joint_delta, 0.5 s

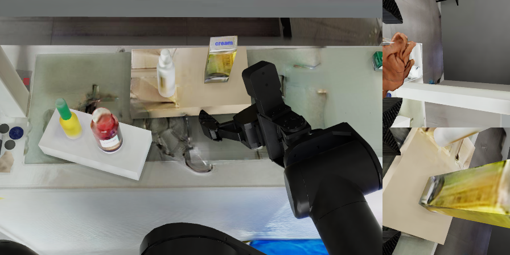R joints 21 -51 -2 -113 -37 29 15, 430 -314 12, 66 38 -64, 50 -87 0, 105. L joints 73 12 6 -149 9 -4 -1, 260 222 164, 95 -15 -27, -15 -99 1, 105. Camera 5 -214 857, 40 -4 -92, -2 -100 3

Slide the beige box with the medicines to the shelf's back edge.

R468522532473499542456500
